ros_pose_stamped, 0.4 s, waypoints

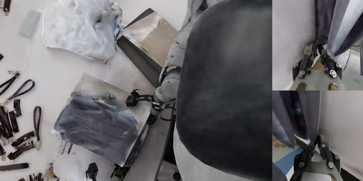R 192 -11 17, 23 61 -75, -8 -76 -64, 0. L 235 171 17, -15 -77 -62, -11 -61 78, 0. Camera 217 62 944, 6 -21 -98, -96 -27 0
right_pose: {position: {x: 0.1920, y: -0.0106, z: 0.0172}, orientation: {x: -0.934, y: 0.077, z: -0.097, w: 0.336}}
right_gripper: {position: 0.0000}
left_pose: {position: {x: 0.2346, y: 0.1707, z: 0.0174}, orientation: {x: 0.897, y: -0.082, z: -0.042, w: 0.432}}
left_gripper: {position: 0.0000}

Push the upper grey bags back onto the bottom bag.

right_pose: {position: {x: 0.1949, y: 0.0155, z: 0.0333}, orientation: {x: -0.925, y: 0.058, z: -0.099, w: 0.362}}
left_pose: {position: {x: 0.2240, y: 0.1634, z: 0.0246}, orientation: {x: 0.888, y: -0.077, z: -0.040, w: 0.452}}
